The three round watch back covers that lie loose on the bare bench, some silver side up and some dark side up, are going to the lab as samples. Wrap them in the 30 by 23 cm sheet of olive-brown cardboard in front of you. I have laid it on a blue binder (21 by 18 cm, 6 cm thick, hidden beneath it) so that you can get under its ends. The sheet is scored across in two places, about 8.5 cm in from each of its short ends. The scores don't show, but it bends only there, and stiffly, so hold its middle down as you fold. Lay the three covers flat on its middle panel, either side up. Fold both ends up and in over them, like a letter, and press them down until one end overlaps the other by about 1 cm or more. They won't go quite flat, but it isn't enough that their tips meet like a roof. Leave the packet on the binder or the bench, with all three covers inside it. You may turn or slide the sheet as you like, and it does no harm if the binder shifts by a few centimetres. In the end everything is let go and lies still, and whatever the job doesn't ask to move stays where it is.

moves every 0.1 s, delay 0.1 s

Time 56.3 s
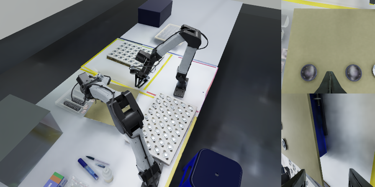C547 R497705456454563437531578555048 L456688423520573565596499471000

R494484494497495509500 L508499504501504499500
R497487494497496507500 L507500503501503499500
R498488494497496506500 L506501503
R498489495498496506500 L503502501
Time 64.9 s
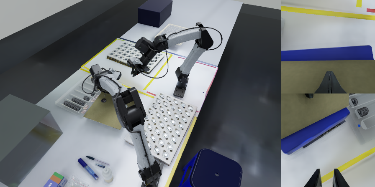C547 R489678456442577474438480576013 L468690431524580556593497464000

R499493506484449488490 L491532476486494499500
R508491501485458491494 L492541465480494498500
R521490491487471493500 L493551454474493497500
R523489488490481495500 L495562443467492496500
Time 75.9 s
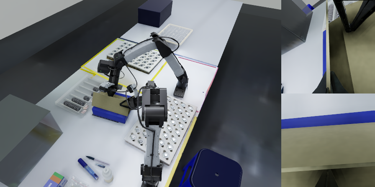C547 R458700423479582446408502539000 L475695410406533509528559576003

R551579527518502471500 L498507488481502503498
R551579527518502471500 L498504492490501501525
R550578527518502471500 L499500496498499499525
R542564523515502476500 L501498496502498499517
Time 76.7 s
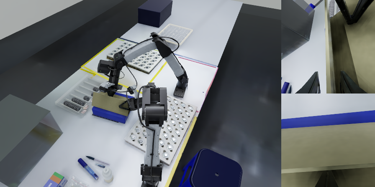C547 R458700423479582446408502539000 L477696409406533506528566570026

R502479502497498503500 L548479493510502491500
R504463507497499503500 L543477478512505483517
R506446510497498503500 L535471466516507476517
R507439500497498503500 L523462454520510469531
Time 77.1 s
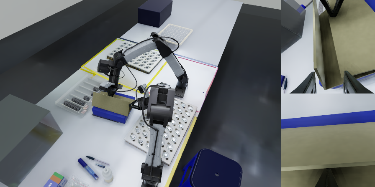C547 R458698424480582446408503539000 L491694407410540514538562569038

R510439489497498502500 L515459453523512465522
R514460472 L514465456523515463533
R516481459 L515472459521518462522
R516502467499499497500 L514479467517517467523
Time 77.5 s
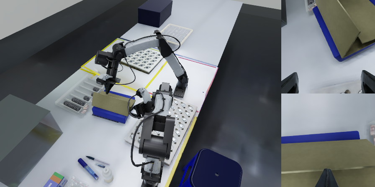C547 R456684420477580445407499538000 L495682389429562533562533571080

R510513483 L515483473514516471512
R504521502501503498500 L514491488509511481506
R502525513502504498500 L512498495505507488500
R508525519505504495500 L509501500503504492500
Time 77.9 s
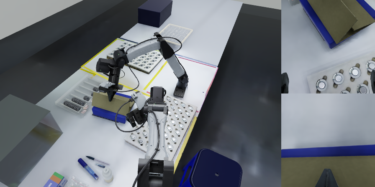C547 R461689411481581444407503535000 L497677380450572549576508565097

R515528525509504491500 L505499500503501494500
R525538534514505485500 L503496501505500495500
R533548541518506479500 L502495501505498496500
R541559549522507474500 L501494501506498497500
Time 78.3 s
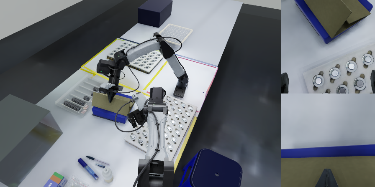C547 R461691411480580443407502535000 L499678380455575549578507562097

R549570557526508469500 L500494501505498498500
R557581565530509464500 L500495501504498499500
R565592573534509459500 L499497502503498499500
R568597577533509459500 L499498502
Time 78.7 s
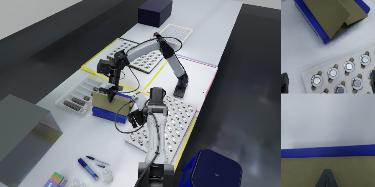C547 R461691411480580443407502535000 L499677379456574551578504562097

R571603581533509459500 L499498502
R575607583533508458500
R576605579533507459500
R576598573532506459500
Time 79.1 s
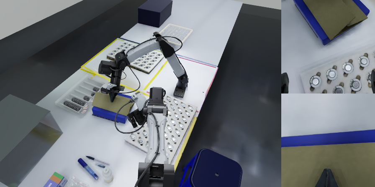C547 R462696416481581445407504538000 L499677380456573552577502563097

R578596571533506459500
R581598573534506456500
R584600575535506455500
R586602576536507453500
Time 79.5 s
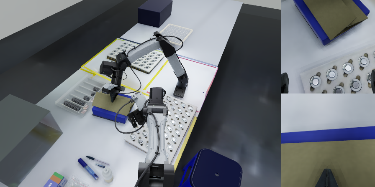C547 R463697417480581445407502537000 L499677380456573552577502563097

R589604578537507451500
R592606580538507450500
R594606581539507449500
R597606583539507448500
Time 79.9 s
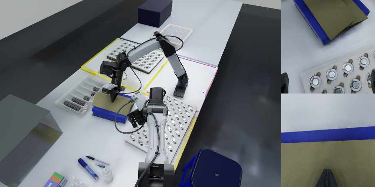C547 R463697417479581445407501537000 L499677380456573552577502563097

R600608585540507447500
R599608585540507447500
R599607584540507447500
R599606584540506447500
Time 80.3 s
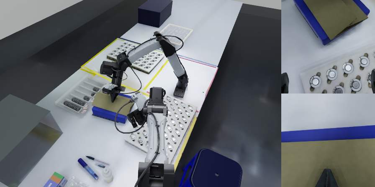C547 R463698417479580444407502537000 L499677380456574551577502563097

R599606584540506447500
R599606583540506447500
R599606584540507447500
R599606584540507447500
R599606584540506447500
R599606584540507447500
R592597577537506451500
R584589571534506455500
R574578563530505461500
R565569555525504466500
R555559547521504471500
R545548539517504476500
R535537531513503481500
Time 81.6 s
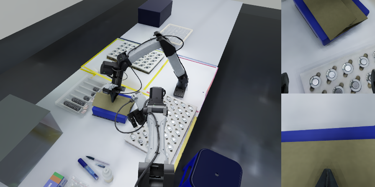C547 R463698417479580444407500536000 L499677380456573552577502563097

R527528523509503486500
R517516515505502491500
R508505508501502497500
R505491506500502498500
R502478504499501500500
R508464513500504499514
R513452522499507500510
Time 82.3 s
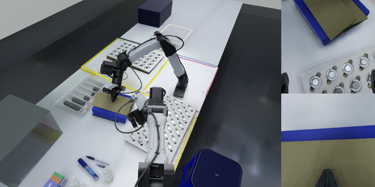C547 R463696417479580444407501537001 L499676380456573552577502563097

R528456543499513500533
R539461561500518501525
R548473572500522500540
R547481572501523499527
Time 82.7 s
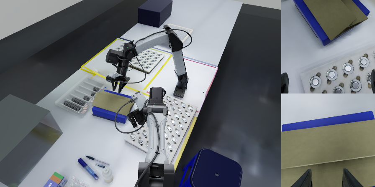C547 R470685430472580447412501548041 L499676380456573552577502563097

R544486568500522499538
R544488565500521499525
R539492554500517499524
R534494542500513499513
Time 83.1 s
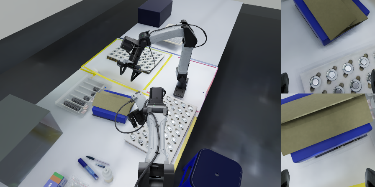C547 R482679452459579455427500568088 L499676380456573552577502563097

R523498522500507498507
R517502509500503498500
R512503502
R511503501
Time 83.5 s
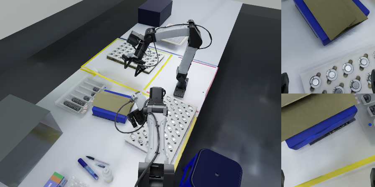C547 R487678461455579459433501574097 L499676380456573552577502563097

R510501501
R510501501
R508500500
R505500500
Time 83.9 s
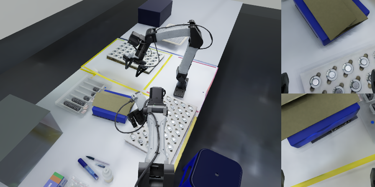C547 R489678460456580459433501574097 L499676380456573552577502563097

R502501500
hold
hold
hold
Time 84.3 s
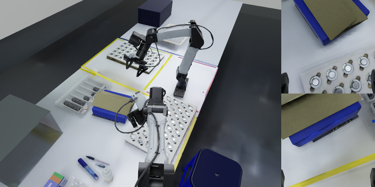C547 R490678460456580459433501574097 L499676380456573552577502563097

hold
hold
hold
hold
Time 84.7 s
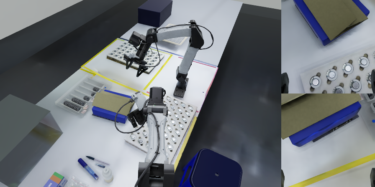C547 R490678460456580459433501574097 L499676380456573552577502563097

hold
hold
hold
hold
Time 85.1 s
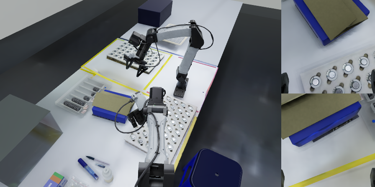C547 R490678460456580459433501574097 L499676380456573552577502563097

hold
hold
hold
hold
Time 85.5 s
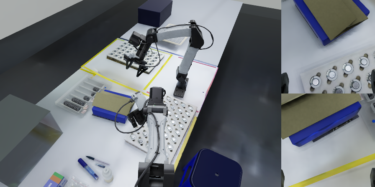C547 R490678460456580459433501574097 L499676380456573552577502563097

done
